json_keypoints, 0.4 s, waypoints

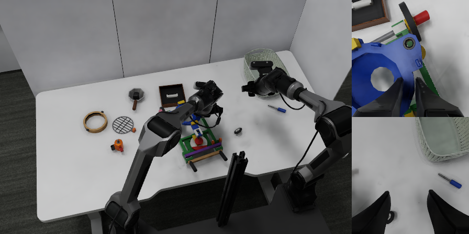R 356 -252 187, 51 -7 -86, -13 -99 0, 46. L 353 -36 102, 31 4 -95, -27 -95 -13, 14. Camera -433 230 1231, 57 -12 -81, -21 -98 0
{"right": {"points": [294.6, -243.0, 290.2, 360.4, -218.7, 187.4, 351.6, -284.3, 187.5]}, "left": {"points": [315.4, -41.1, 216.0, 347.9, -52.2, 99.8, 357.3, -19.4, 104.4]}}

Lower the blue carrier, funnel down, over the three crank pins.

{"right": {"points": [294.5, -242.7, 290.1, 360.4, -218.3, 187.2, 351.6, -284.7, 187.7]}, "left": {"points": [313.6, -42.4, 213.2, 347.8, -46.9, 97.9, 353.4, -27.9, 100.5]}}
